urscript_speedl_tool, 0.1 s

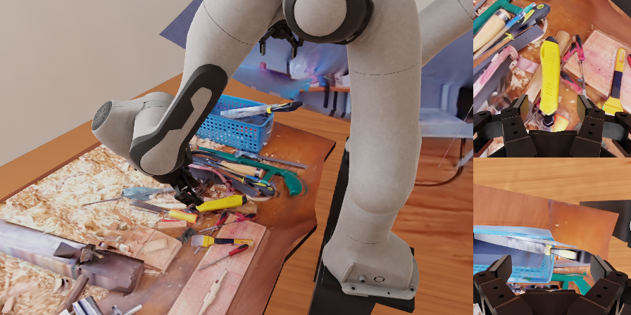R 126 509 1083, 2 100 -1, 94 -2 -33, 85. L -105 703 689, 50 85 18, 24 7 -97, 54. Camera 808, 0 65 76, 100 0 0

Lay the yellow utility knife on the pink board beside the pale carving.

speedl(in_tool([0.000, 0.000, 0.000, 0.00, 0.00, 0.00]), a=5) # right
rq_move(0) # right
speedl(in_tool([-0.002, 0.003, 0.027, -0.06, 0.04, 0.04]), a=5) # left
rq_move(92) # left
